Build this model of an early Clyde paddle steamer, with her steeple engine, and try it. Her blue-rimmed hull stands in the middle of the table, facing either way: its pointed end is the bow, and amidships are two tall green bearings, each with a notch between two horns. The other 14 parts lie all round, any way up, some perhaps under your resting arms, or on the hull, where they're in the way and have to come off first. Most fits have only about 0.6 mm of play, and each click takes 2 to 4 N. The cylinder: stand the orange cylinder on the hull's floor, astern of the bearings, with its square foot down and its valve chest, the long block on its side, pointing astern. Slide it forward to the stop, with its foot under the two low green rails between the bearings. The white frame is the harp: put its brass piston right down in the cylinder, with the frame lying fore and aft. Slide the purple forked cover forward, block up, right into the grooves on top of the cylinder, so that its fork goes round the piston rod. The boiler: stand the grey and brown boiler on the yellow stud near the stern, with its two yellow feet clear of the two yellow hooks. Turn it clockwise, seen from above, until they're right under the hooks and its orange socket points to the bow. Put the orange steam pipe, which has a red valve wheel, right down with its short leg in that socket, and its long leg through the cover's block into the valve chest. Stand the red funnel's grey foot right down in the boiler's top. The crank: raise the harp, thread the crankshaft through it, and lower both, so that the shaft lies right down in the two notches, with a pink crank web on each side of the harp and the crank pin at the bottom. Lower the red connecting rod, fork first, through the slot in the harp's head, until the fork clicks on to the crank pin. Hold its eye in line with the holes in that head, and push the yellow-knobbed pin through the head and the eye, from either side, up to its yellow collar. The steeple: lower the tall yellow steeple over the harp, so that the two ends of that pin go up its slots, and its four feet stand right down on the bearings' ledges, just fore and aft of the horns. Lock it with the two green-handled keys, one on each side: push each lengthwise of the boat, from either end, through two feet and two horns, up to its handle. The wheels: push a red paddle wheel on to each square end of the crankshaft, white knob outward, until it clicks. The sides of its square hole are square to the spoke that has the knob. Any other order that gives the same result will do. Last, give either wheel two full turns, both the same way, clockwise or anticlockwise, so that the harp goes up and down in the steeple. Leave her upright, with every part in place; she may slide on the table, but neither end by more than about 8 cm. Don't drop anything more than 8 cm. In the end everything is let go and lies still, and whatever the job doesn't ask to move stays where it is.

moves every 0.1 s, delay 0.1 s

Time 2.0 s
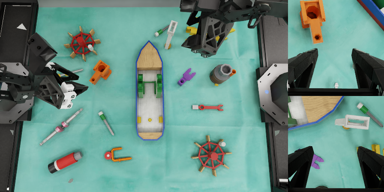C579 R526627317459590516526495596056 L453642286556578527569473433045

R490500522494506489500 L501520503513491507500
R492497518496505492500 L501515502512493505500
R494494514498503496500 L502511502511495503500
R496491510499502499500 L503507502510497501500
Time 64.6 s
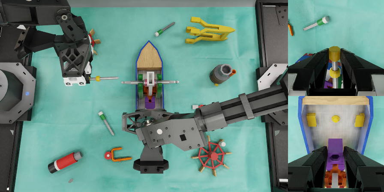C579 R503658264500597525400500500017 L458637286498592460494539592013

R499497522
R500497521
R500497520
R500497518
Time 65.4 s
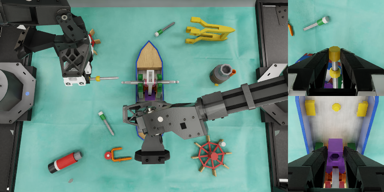C579 R503658268498597523400499497017 L458637286498592460494539592013

R499498528503503500490
R499498529503504500490
R499497527502504501490
R499498525502504501490
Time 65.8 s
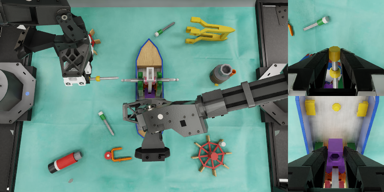C579 R503658270499597524400499497017 L458637286498592460494539592013

R499497522502504501490
R500498521502504500490
R500497521502503500490
R499498521502503500490
R499497521502503501490
R499498521502503500490
R499497521502504500490
R499497521502504500490
R499497521502504501490
R499498521501504501490
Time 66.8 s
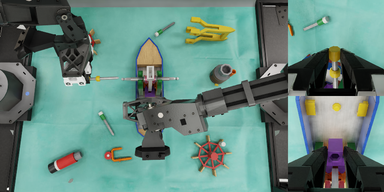C579 R503658271498597525400499497017 L458637286498592460494539592013

R499498519501503500490
R499498516
R499498513
R500498511
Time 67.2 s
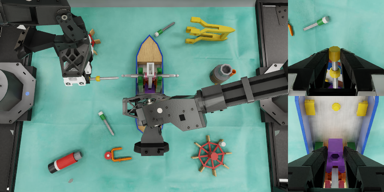C579 R503657274499597525400499499017 L458637286498592460494539592013

R500498508
R500498505
R499498504
R500499502
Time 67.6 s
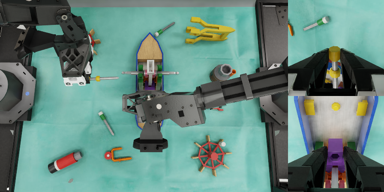C579 R503657276499597526400499500017 L458637286498592460494539592013

hold
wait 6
R499499498499500501490
R499499498497500501490
R500498497494500500490
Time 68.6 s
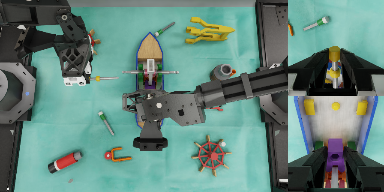C579 R503657276499597525400499501017 L458637286498592460494539592013

R500498494491501500490
R500498492491500500490
R500499488493499500490
R500499484495498500490
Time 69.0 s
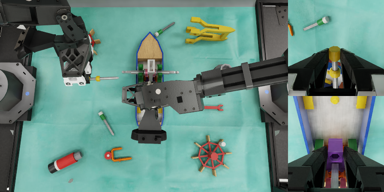C579 R503657280500598518400499504017 L458637286498592460494539592013

R500499481497498500490
R500499481497497501490
R499499481497497501490
R500499481497498500490
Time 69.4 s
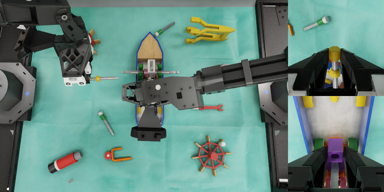C579 R503657280500599517400499504017 L458637286498592460494539592013

R501500484498497500490
R500499487
R499500492
R500500497
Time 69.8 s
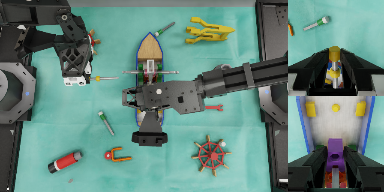C579 R503657275500599514400499502017 L458637286498592460494539592013

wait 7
R500500501
R500500503
R500500506
R500500508
R500500508
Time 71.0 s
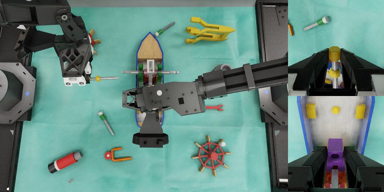C579 R503657275499599514400499500017 L458637286498592460494539592013

R500500510
R500500511
R501501510
R501500508
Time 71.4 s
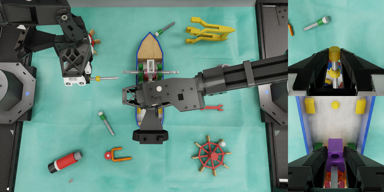C579 R503657278499599514400499500017 L458637286498592460494539592013

R500500507
R501500506
R501500505
R500500505
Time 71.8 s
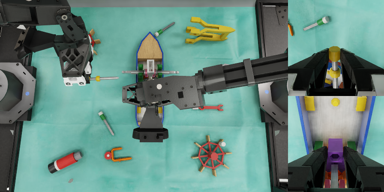C579 R503657279499599514400499500017 L458637286498592460494539592013

R500500504
R500500504
R500500503
hold
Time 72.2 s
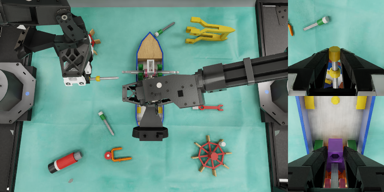C579 R503657279499599514400499501017 L458637286498592460494539592013

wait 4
R500500501
R500500502
R500500505
R500500508
R500500507
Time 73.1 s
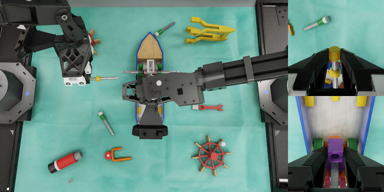C579 R503657281499599514400499501017 L458637286498592460494539592013

R500500507
R500500508
R501501507
R501501507
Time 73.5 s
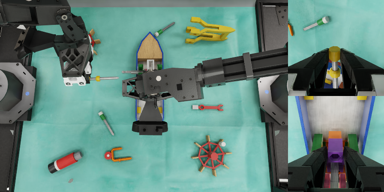C579 R503657283499599514400499501017 L458637286498592460494539592013

R500500505
R500500503
hold
hold
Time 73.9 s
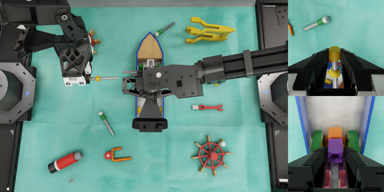C579 R503657284499599514400499501017 L458637286498592460494539592013

hold
R500500500500500500514
R500500499500500500512
R500500499500500500508
hold
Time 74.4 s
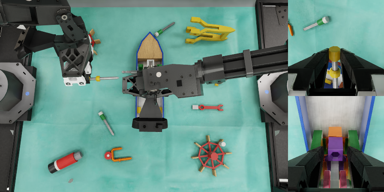C579 R503657285499599514400499501028 L458637286498592460494539592013

R500496498
R500491497
R500478495500501500500
R500466494
R500458493499505502516
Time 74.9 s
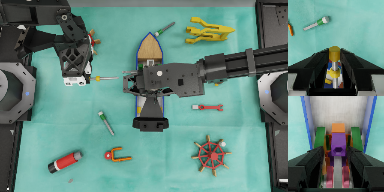C579 R504652285501599515400501502028 L458637286498592460494539592013

R501455492499509503516
R501464492499508503509
R504469490499511503500
R509472489498516503500
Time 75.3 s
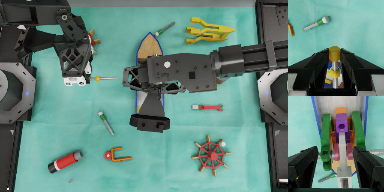C579 R506641284501599514401499512043 L458637286498592460494539592013

R515479488498519503500
R518488487498520502500
R523497487498521501500
R524501487498521501500
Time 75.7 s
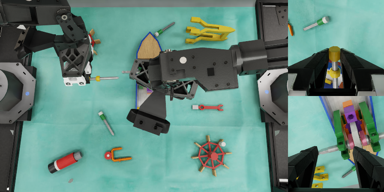C579 R512634282501599512409496540043 L458637286498592460494539592013

R524501487498520502500
R524501487498520502500
R523502487498520501500
R523502487498520501500
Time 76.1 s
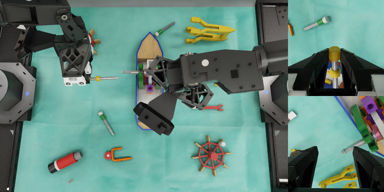C579 R521634279502599510423495564043 L458637286498592460494539592013

R524502487498520501500
R524502488498521501500
R523502488498521501500
R523503487498520501500
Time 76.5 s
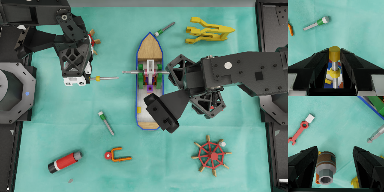C579 R529634276502600508444495582043 L458637286498592460494539592013

R524505488498520501500
R523505488498520501500
R519513489498519501500
R514519490498517501500
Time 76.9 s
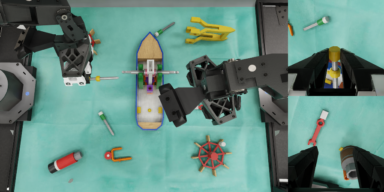C579 R537634274501600506464495593043 L458637286498592460494539592013

R509530493498515500500
R505536494499514500500
R503539495499512499500
R503538496499510498500
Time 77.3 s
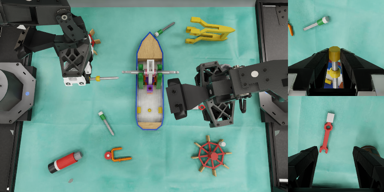C579 R540644273499600504485496599043 L458637286498592460494539592013

R502533496499508498500
R502529497500507498500
R502525497500506498500
R502522497500505498500
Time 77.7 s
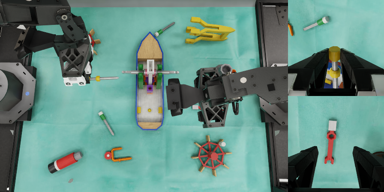C579 R540652273498600503495497600043 L458637286498592460494539592013

R502519497500504498500
R502518497500503498500
R502516497500502498500
R502515497500503498500
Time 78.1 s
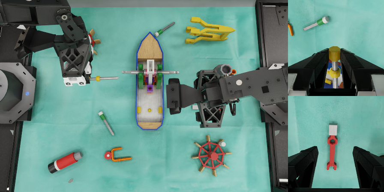C579 R540655272498600503498497600043 L458637286498592460494539592013

R503515497500503498500
R503515497500502497500
R503512497500501497500
R502510498
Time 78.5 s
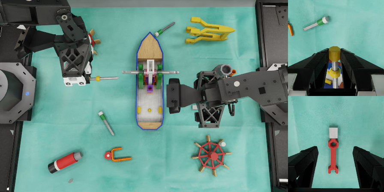C579 R540657272498600502501498600043 L458637286498592460494539592013

R502509498
R502508498
R502508498
R503508498
R502506498
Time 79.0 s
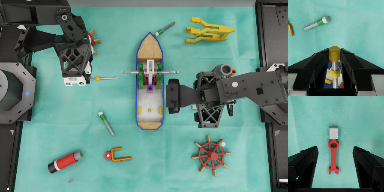C579 R541659272499600502502498600043 L458637286498592460494539592013

R501503498
R500501499
R500500499
hold
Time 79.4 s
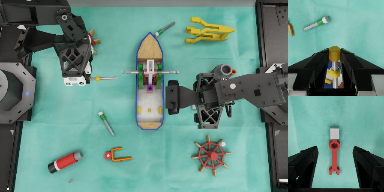C579 R541660272500600502502498600043 L458637286498592460494539592013

hold
R500504500500500500488
R500508500500501500488
R500515500500500500493
R500518500
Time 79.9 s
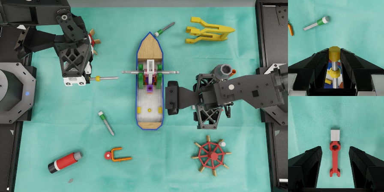C579 R541662272500600502502498600032 L458637286498592460494539592013

R500517500
R500512500
R500510500
R500509500
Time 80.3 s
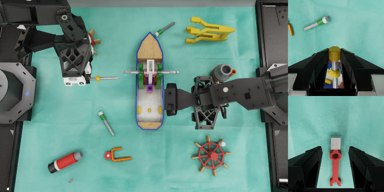C579 R541667272500600502502498600032 L458637286498592460494539592013

R500509500
R500509500
R501509500
R501507500
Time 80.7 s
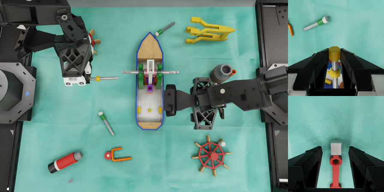C579 R541670271500600502502498600032 L458637286498592460494539592013

R500506500
R501503500
hold
hold
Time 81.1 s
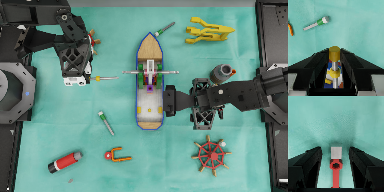C579 R541672271500600502502498600032 L458637286498592460494539592013

hold
R500500500500500500468 L503501502
R501500500500500500468 L507500505500500499490
R500500500500500500483 L517500512500502498490
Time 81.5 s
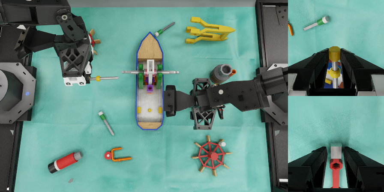C579 R541672271500600502502498600013 L458637286498592460494539592013

R500500501500500500488 L524500518500503498490
R500500500500500500488 L529500522
R500500500500500500488 L531500522500502499490
R500495500 L528500517
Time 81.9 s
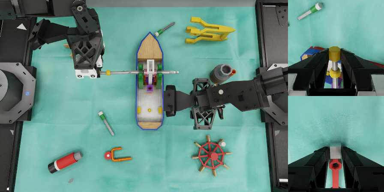C579 R541672271500600502502498600013 L466637291499592460498540592013

R500491500 L525500512500501499490
R500477500500500503490 L517499507
R498463500499500507490 L511499504
R497470500499500506490 L507499502
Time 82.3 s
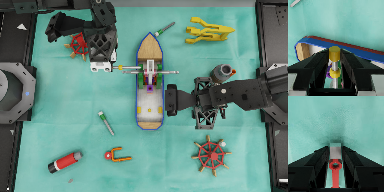C579 R541666272498600502502498600013 L474637295499592460499540592013

R498469500499500508490 L504499501
R499465500498500511490 L502499501
R498462500498500512490 L502499501
R499461500498500513490 L502499500
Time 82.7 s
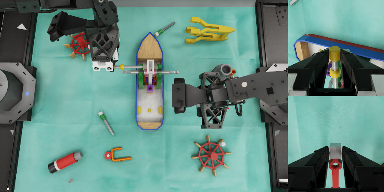C579 R541656272489599501502500600013 L475637295499592460500540592013

R498458500498500515490 L502499500
R499460500498500514490
R499459500498500514490
R499458500498500515490
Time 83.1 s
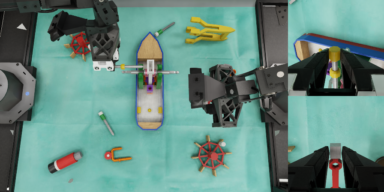C579 R541641272471596498502503600013 L475637295499592460500540592013

R498461500498500514490
R498460500498500514490
R498459500498500514490
R498459500498500514490
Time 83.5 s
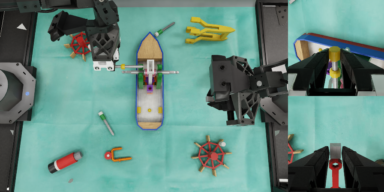C579 R541627272455589496502505600013 L475637295499592460499540592013

R496457500498500515490
R495454500498500516490
R494456500498500515490
R488460503499501517490
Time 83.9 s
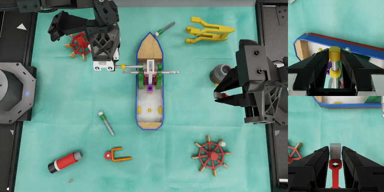C579 R541616272443582494501508600013 L475637295499592460499540592013

R483463507500502520490
R475472514501503523490
R470482519502504524490
R467492523504505523490
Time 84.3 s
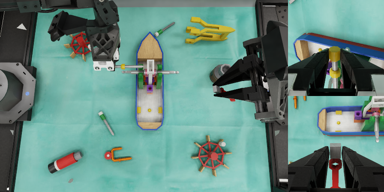C579 R534605275423563495501508600013 L475637295499592460499540592013

R465494524505505523490
R463496525505504522490
R462497526504503522490
R463496527504503522490
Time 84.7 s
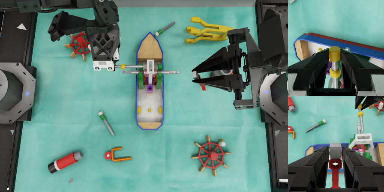C579 R524604281410543501503504600013 L475637295499592460499540592013

R465496526504502521490
R467497525504500520490
R470497522503499518490
R477497517502499513490
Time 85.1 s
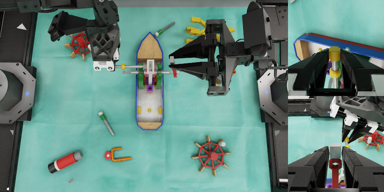C579 R512603289402519504504501600013 L475637295499592460499540592013

R481499515501499511490
R482498513501499510490
R483496513501500510490
R486495511501500508490
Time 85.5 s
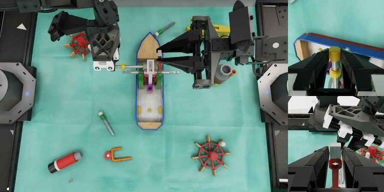C579 R506605293400508502502500600013 L475637295499592460499540592013

R489495509501500507490
R492498507501500505490
R493500506501501504490
R494500506501501504490
